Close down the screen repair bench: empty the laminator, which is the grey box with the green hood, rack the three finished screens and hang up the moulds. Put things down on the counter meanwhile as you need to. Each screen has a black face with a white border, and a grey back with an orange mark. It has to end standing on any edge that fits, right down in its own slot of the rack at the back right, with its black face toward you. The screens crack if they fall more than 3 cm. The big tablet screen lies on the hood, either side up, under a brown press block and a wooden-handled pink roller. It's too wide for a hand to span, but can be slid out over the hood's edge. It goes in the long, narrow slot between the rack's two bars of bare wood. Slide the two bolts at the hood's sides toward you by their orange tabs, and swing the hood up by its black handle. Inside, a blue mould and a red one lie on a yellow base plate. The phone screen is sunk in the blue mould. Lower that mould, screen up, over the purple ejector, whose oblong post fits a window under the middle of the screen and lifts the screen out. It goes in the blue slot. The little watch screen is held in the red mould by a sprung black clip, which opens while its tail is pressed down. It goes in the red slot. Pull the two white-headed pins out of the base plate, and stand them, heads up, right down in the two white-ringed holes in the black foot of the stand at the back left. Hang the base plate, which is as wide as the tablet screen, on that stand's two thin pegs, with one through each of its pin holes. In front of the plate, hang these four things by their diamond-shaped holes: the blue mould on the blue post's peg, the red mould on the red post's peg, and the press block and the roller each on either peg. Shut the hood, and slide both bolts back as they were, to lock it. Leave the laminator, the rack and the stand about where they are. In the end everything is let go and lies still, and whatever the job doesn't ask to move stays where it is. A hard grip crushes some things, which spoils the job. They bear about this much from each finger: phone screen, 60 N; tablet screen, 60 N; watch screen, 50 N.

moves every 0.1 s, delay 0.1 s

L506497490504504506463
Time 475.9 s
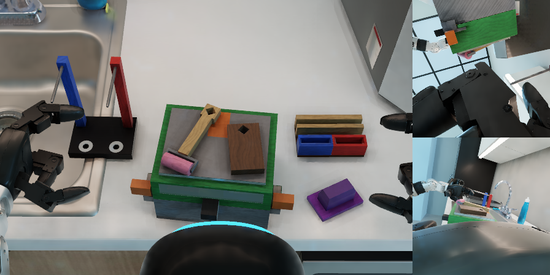C553 R556652358405484525529475592096e566666289 L458652363598484512484479597098e437667295

L511494481508507512463
L518490480512510517473
L521487484514512518487
L523489490513512518500
L524491493512512518500
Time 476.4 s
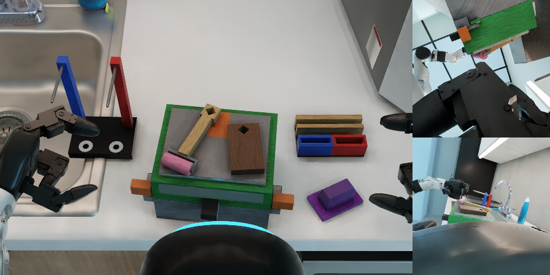C553 R556652358405484525529475592096e566666289 L463650357600501500500465594064e436666293

L526491496512511518500
L526491497512511518500
L526492497512511518500
L526492498512511519500
L526493499512511519500
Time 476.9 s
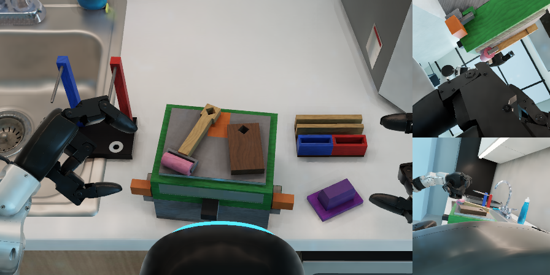C553 R556652358405484525529475592096e566666289 L474646355595527486526452584064e434663298

L526494499512511518500
L525497502511511518500
L524498505511511518500
L521500510511511518500
L519502513510510518500
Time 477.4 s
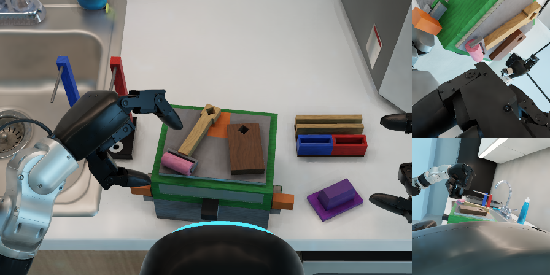C553 R556652358405484525529475592096e566666289 L485643355581554477554448566064e435657307

L518503516510510518500
L519503517510510518500
L518504518510510518500
L517504518509510519500
L517504516510510518500
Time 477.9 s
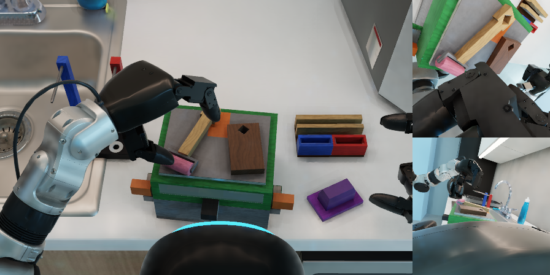C553 R556652358405484525529475592096e566666289 L495644361559577477576455546064e440650318

L516505515510509518500
L516507514510509518500
L515506513510510518500
L514507512510510518500
L514506511510510518500
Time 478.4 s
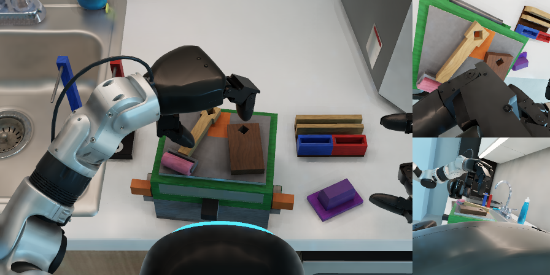C553 R556652358405484525529475592096e566666289 L503647367533593482592473526064e448643326

L509503508507506512500
L508502507507505510500
L508501506507505509500
L510499506508506510500
L506497505505504506500
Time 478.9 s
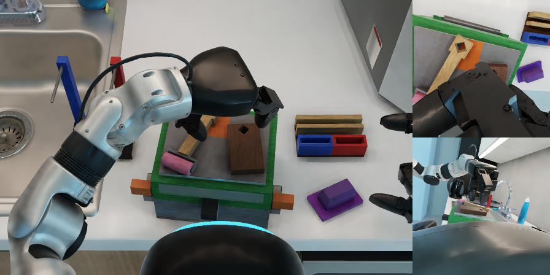C553 R556652358405484525529475592096e566666289 L507650369512599491599490513064e454638329

L505497505504503505500
L506497505505503505500
L508497505506504507500
L508497505506505507500
L507497504505504506500
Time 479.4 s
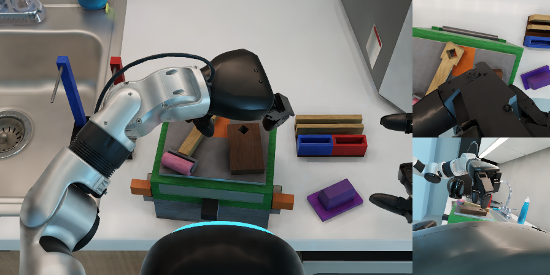C553 R556652358405484525529475592096e566666289 L510651370500600497600500506064e458635331

L504496503503502503500
L502494502
L502493502
L503493501
L503492501
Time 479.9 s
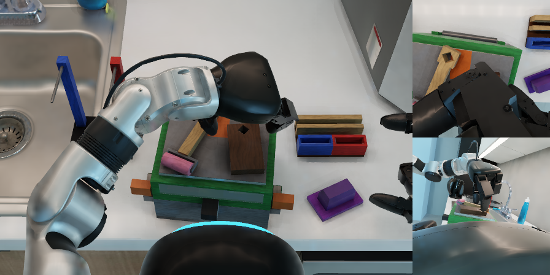C553 R556652358405484525529475592096e566666289 L511652371495600500600505503064e460634331

L502494501
L501495501
L500497501
hold
hold
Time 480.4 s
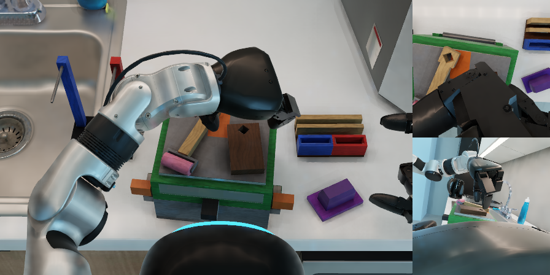C553 R556652358405484525529475592096e566666289 L511651371496600501600504503064e461633331

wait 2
L501495499
L502491499
L502492499
L501495499500501500500
hold
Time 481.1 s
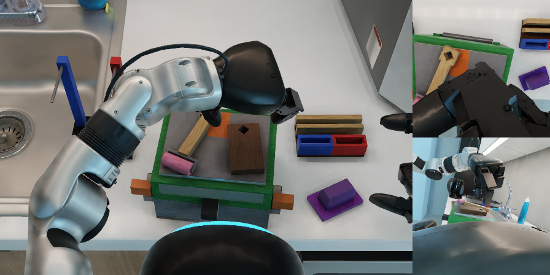C553 R556652358405484525529475592096e566666289 L512648371497600501600503503064e461632331

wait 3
L499502500
L499504500
L499504500
L499504500
L498504501
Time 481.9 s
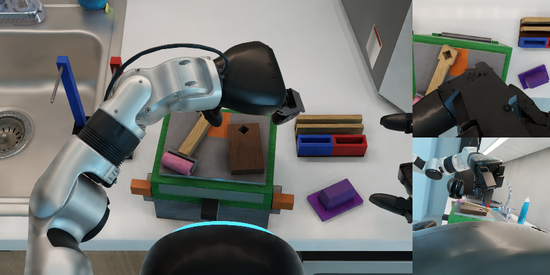C553 R556652358405484525529475592096e566666289 L512648371497600501600503502064e461632331

L498504501
L498504501
L499503501
L499501500
hold
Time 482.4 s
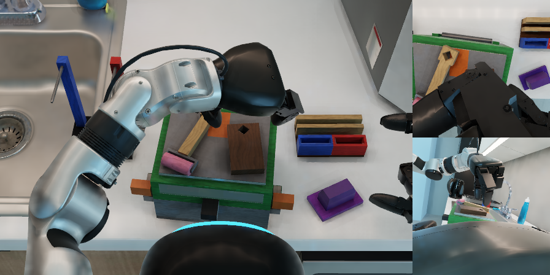C553 R556652358405484525529475592096e566666289 L512648371497600501600503502064e461632331

hold
hold
L500507500
L500512500
L500512501
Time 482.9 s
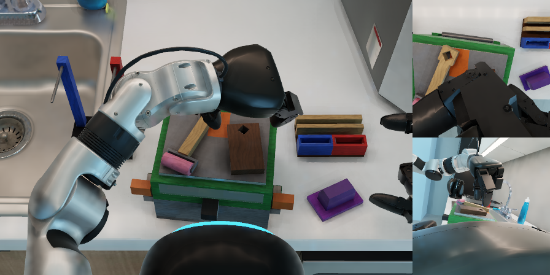C553 R556652358405484525529475592096e566666289 L512650371497600501600503502064e461633331

L501510501
L501508500
L501508500
L502507499
L502507500
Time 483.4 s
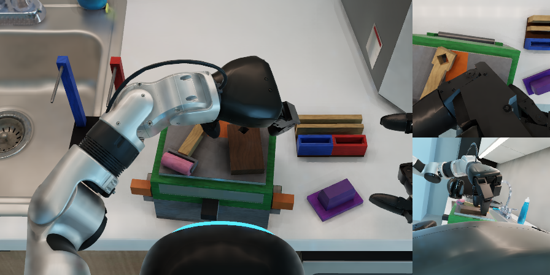C553 R556652358405484525529475592096e566666289 L511655371497600501600503503064e460635331

L502506500
L502504500
L502502499
L502501499
L502500499
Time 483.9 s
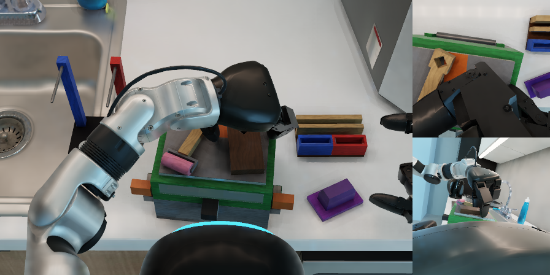C553 R556652358405484525529475592096e566666289 L511657371496600501600504503064e460636331

L502500499
L502500499500501500467
L502500500500500500467
L500500500500500500477
L500500500500500500491
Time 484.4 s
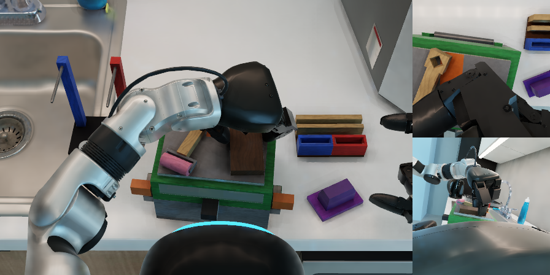C553 R556652358405484525529475592096e566666289 L512657371497600501600503502042e460637331

L500500500500500500491
L500500500500500500491
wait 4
L500493500
L500486500
L500480499
L502476499
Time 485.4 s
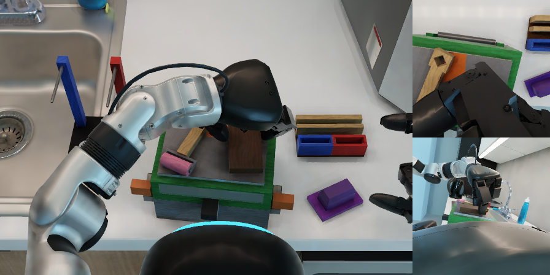C553 R556652358405484525529475592096e566666289 L511655371495600501600505503042e459636331

L487481495500498498490
L472486491500495497490
L468489486501495496490
L470490484502496496490
L469491483502496496490
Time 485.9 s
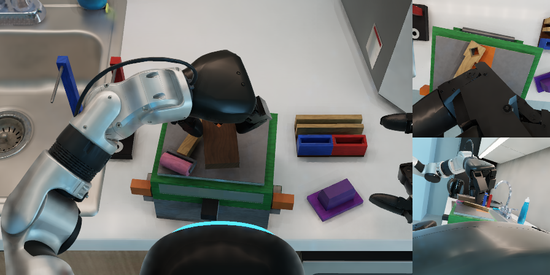C553 R556652358405484525529475592096e566666289 L501650369496600501600503509042e451636328

L469492483502495496490
L469494483502495495490
L468495483502494495490
L468496483502494496490
L469499484502493496490
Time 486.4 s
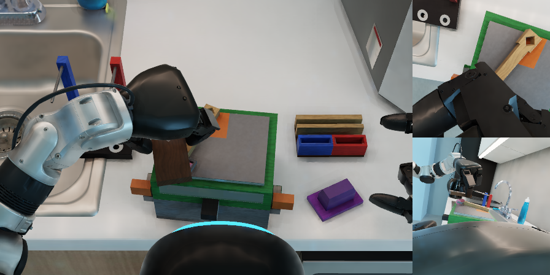C553 R556652358405484525529475592096e566666289 L485649362499600502598500519042e437639319

L468504485502492496490
L470506487502492497490
L472511491503492497490
L473517495503491498490
L472520498503490499490
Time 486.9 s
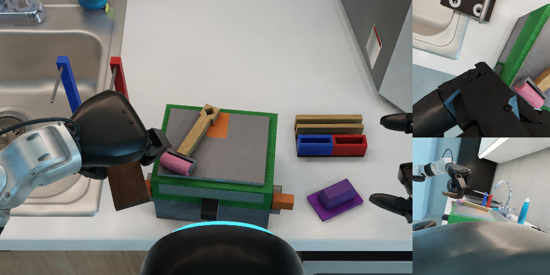C553 R556652358405484525529475592096e566666289 L470654357502600502595497531042e427641307

L473521502503489499490
L474524505502487499490
L475525506501487500490
L480528511500486501490
L486532515500485501490
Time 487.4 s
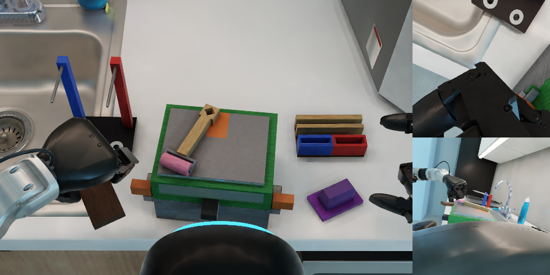C553 R556652358405484525529475592096e566666289 L459666357502600503588497547042e425644299

L489534515498486502490
L495526520498487503490
L501516524498488503490
L504509524498489503490
L501508519498491503490
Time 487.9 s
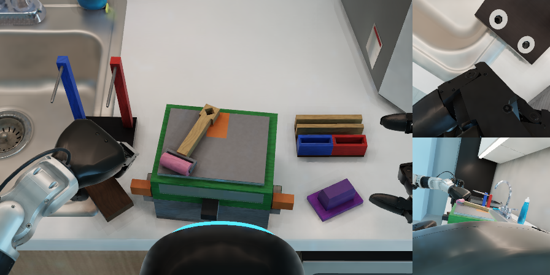C553 R556652358405484525529475592096e566666289 L459676366501600501579499562042e429651303

L500507515498492503490
L499509509499495502490
L498509504
L497509501
L498509501
